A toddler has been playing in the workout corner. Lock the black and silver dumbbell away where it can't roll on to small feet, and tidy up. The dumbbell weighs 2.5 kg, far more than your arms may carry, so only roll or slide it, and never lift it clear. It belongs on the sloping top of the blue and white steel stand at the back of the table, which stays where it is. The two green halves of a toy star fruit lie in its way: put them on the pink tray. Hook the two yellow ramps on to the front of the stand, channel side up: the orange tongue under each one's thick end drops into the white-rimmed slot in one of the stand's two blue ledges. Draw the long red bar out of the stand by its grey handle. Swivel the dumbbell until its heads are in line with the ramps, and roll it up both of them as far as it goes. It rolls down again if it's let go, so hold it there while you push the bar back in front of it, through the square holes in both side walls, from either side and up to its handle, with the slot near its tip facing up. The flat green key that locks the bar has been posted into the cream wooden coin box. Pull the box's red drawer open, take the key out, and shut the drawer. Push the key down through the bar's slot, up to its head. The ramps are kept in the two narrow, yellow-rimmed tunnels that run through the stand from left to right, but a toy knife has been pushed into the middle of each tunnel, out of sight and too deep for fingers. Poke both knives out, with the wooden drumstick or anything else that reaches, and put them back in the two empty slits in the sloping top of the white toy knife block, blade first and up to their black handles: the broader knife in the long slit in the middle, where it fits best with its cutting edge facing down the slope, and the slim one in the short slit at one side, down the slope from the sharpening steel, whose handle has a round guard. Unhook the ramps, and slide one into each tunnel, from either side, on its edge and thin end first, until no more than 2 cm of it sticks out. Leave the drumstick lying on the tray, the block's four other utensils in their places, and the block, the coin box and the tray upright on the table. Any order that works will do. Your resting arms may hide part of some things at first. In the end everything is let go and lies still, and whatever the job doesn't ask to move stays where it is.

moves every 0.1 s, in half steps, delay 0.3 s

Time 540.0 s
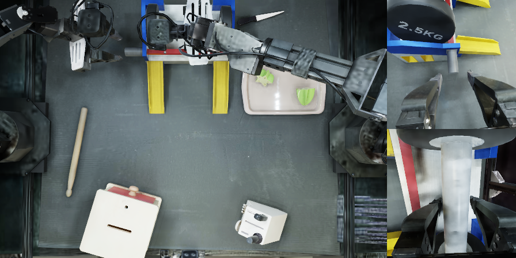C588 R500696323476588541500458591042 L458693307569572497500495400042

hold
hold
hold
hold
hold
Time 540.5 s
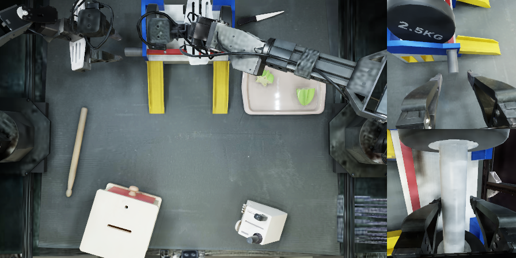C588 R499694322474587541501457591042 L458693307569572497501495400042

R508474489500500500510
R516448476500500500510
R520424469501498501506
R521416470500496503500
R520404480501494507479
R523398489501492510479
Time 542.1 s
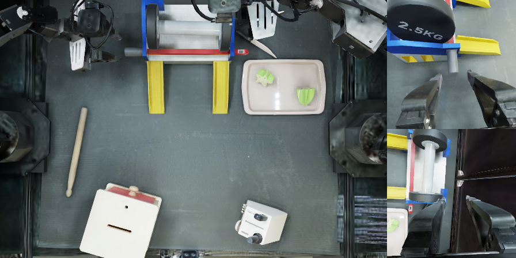C588 R518648321452581533487456589030 L458693307569572497501495400042

R531512523494494500500
R528514520493494499500
R527522518493494499500
R525528517492494497500
R525532517492496497500
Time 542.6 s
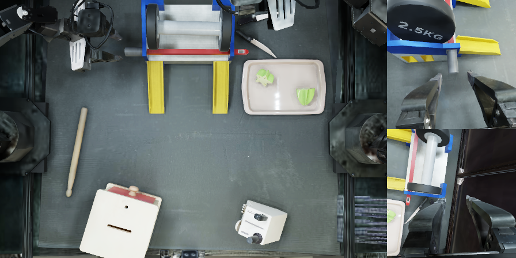C588 R525648325449581528482458589030 L458693307569572497501495400042

R525536517492496497500
R525536517492496497500
R527536518490496499500
R527536518490496499500
R525536517490496499500
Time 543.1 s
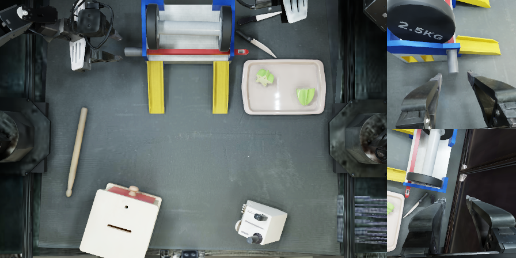C588 R530651327448582523477460589030 L458693307569572497501495400042

R520540514490496499500
R518548513489496497500
R516550513487496499500
R517552514486498497500
R518554516486498497500
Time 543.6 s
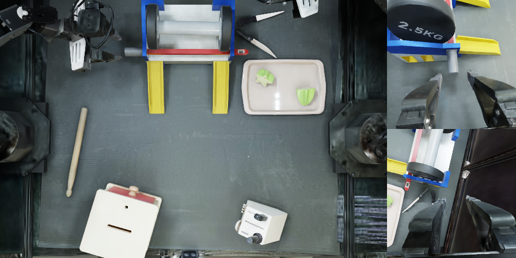C588 R535655329447583519474463589030 L458693307569572497501495400042

R518554513486498497500
R517554511487498499500
R517552511487498499500
R514552511487498499500
R513552510486498497500
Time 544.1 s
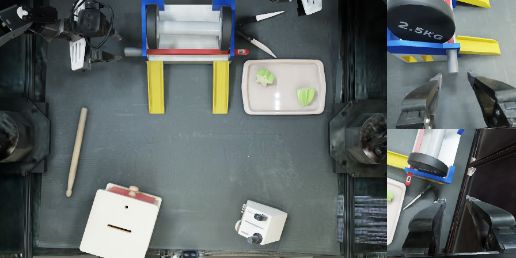C588 R538661331446583513471468590030 L458693307569572497501495400042

R513556510486498497500
R513556507486500497500
R513556510486500497500
R511556508486500497500
R513556507486498497500
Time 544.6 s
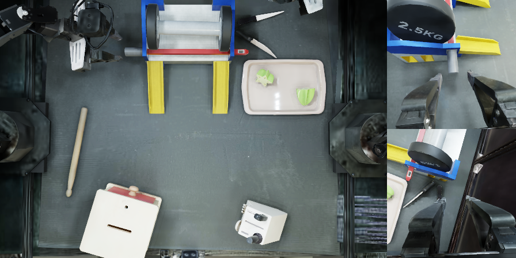C588 R541668332447584507469473591030 L458693307569572497501495400042

R511554506487498499500
R511554506484500499500
R511556506484500499500
R511556506486500497500
R510554504486500497500
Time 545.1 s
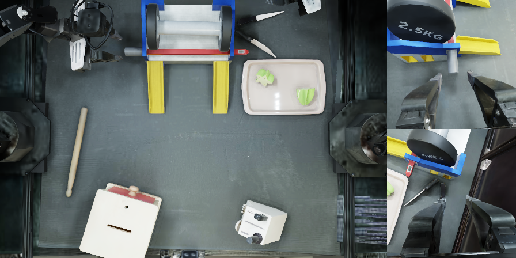C588 R542676333447585502468478592030 L458693307569572497501495400042

R508554503484500499500
R510554504484500499500
R510554504486500497500
R510554501487498499500
R507540501489500500500
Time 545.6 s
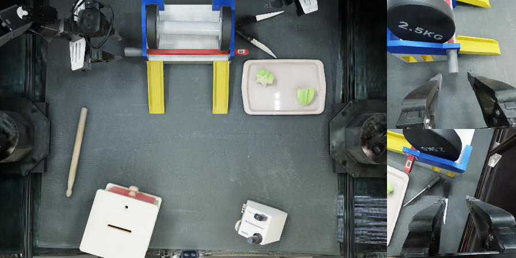C588 R543683334448585496467484593030 L458693307569572497501495400042

R508540500487500499500
R507540501490500499500
R506542500490500499500
R504540501490500499500
R506540500487500499500
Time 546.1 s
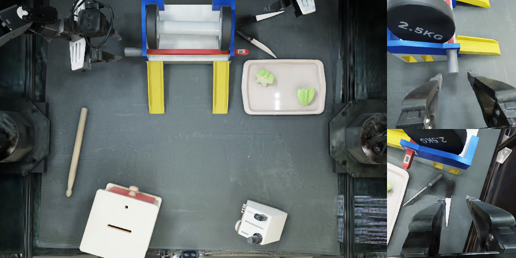C588 R544689334449585492466489593030 L458693307569572497501495400042

R504536501490500499500
R506532503492500500500
R504530504492500500500
R506530503492500500500
R504526504494500500500
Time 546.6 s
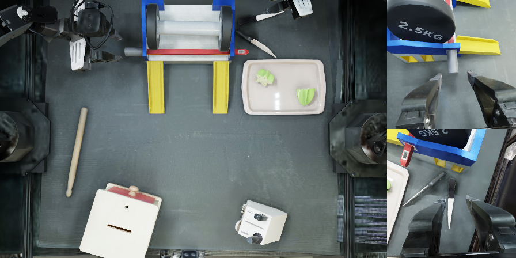C588 R544694334449585488466492594030 L458693307569572497501495400042

R506524506494500500500
R504524504492502500500
R504526504492500500500
R503524506494500500500
R503522506
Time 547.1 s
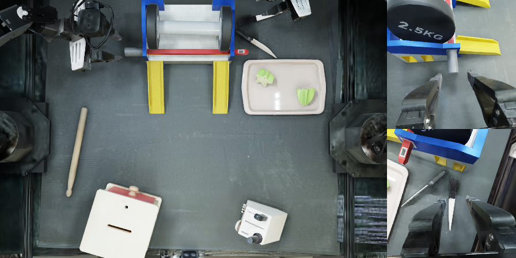C588 R544696334450585486465495594030 L458693307569572497501495400042

R504522507494500500500
R504524504493500501500
R504524504492500500500
R504524504493500499500
R503520506
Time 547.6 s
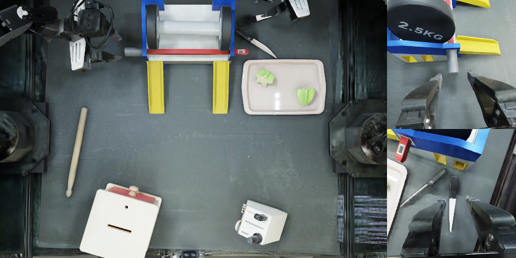C588 R544699334450585485465496594030 L458693307569572497501495400042

R504516504
R504514504
R503514506
R504516504
R504514504
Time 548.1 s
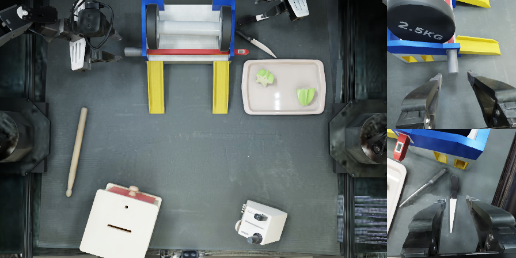C588 R545700334450585484465498594030 L458693307569572497501495400042

R504508504
R503506503
hold
hold
hold
hold
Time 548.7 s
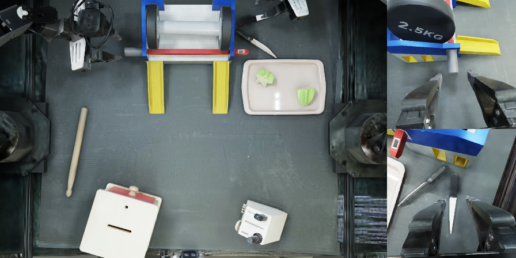C588 R545702334450585482465499594030 L458693307569572497501495400042

hold
R496506499500504500500
R493518496
R493524493499506501500
R494526489497506500500
R496526487499506499500
R494526486
R492524483499504499500
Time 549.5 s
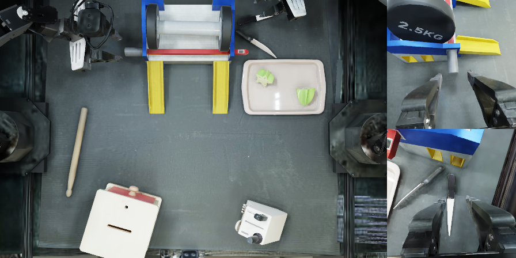C588 R544704335449585485469498595030 L458693307569572497501495400042

R492520483
R493518484
R494514486
R496516484
R493514484
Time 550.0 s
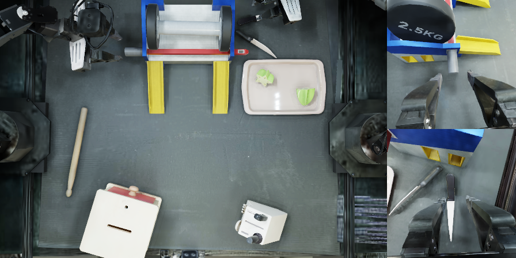C588 R543707335448585487472498596030 L458693307569572497501495400042

R493516484496500499500
R492518483
R493516484
R492516486
R493516484
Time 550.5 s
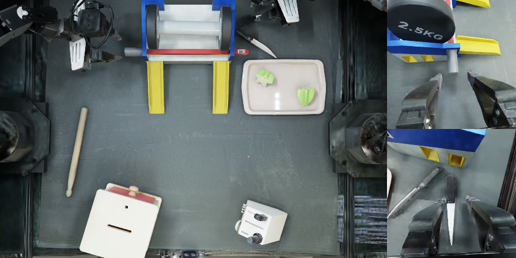C588 R543709335448584487473498596030 L458693307569572497501495400042

R493516484
R492514486
R493514484
R493514484
R496510484
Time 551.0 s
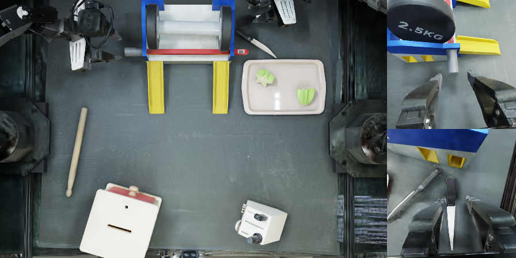C588 R541711335448584487474499596030 L458693307569572497501495400042

R497510486
R499506487
R499508487
R499506487
R499506487
R500504492
R500502497
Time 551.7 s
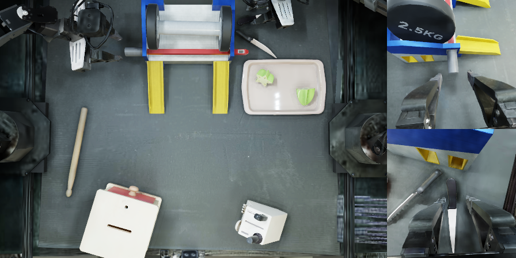C588 R541712334448585486473499596030 L458693307569572497501495400042

hold
hold
hold
R500500500500500500470
R500500500501500501470
R500500500501500501484
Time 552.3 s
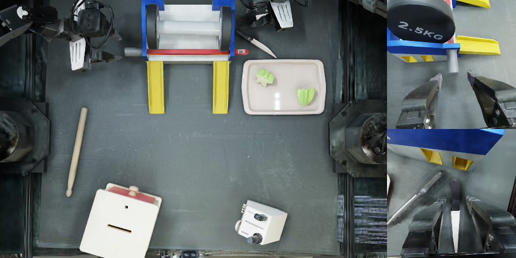C588 R541713333449585486473500596030 L458693307569572497501495400042

R500498500500500500488
R503500500500500500488
R501500499500500500488
hold
hold
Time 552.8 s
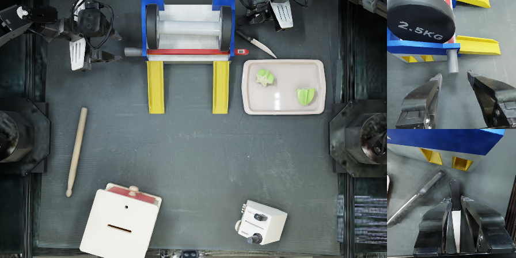C588 R540713333448584486472499596013 L458693307569572497501495400042

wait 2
R514454500
R530410499
R524418504
R516454507
R506484508
R501490507
R501490507
R500490508
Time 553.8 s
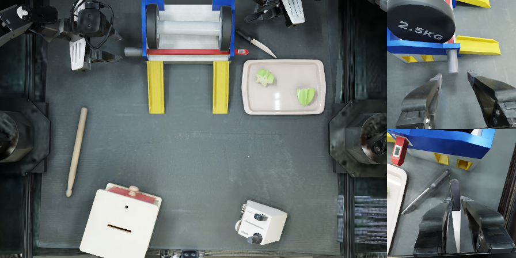C588 R544703331449585485471500596013 L458693307569572497501495400042

R500490508
R500492508
R499494507
R499496504
hold
hold
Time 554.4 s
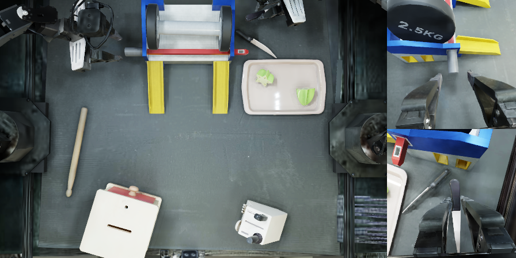C588 R544702332449585485472500596013 L458693307569572497501495400042

hold
hold
L507456499500488489486
L513412499500476480486
L518402496492470475492
L527414490484472473500
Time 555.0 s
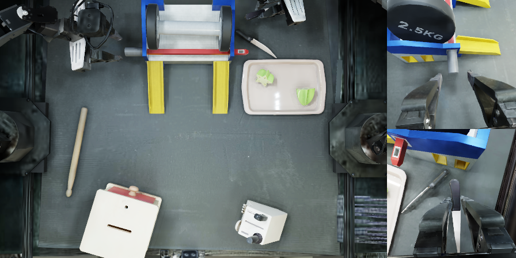C588 R544702332449585486472499596013 L459691307570571498502495400036

L535436484475476477500
L538448484470476479500
L547454487467480479500
L550456490467480479500
L554460492465482482500
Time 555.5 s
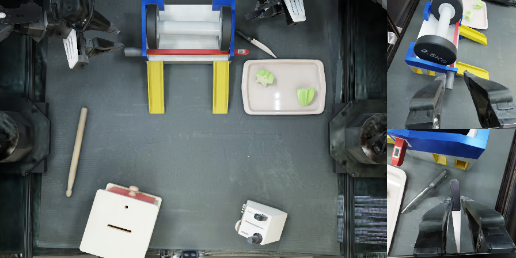C588 R544702332449585486472499596013 L463673306581558508524480405029

L558468490463484483500
L561474490463486486500
L562478489460488486500
L565480489462488487500
L568480489459490487500
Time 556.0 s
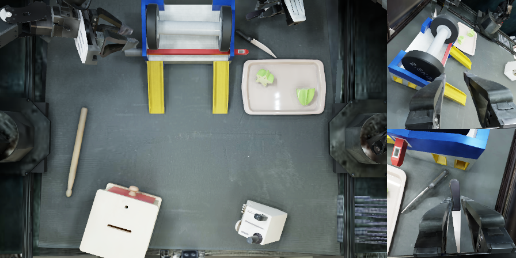C588 R544702332449585486472499596013 L474666305587548507534451420029

L574484486459492490500
L578486487459492490500
L583486485460494489500
L589490482462494490500
L565492486473498493500
